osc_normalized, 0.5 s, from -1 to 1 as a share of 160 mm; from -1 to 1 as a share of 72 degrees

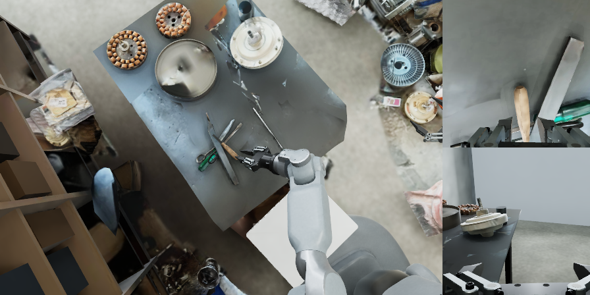R 540 -333 202, 93 24 -27, 25 -97 1, 101. L 710 210 57, 48 42 -77, -25 91 33, 30. Camera 684 300 1266, 7 -4 -100, -51 -86 0

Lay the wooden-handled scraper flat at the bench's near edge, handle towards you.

[0.000, 0.000, 0.000, 0.000, 0.000, 0.000, -1.00, 0.110, 0.080, -0.190, 0.001, 0.002, 0.021, 0.39]
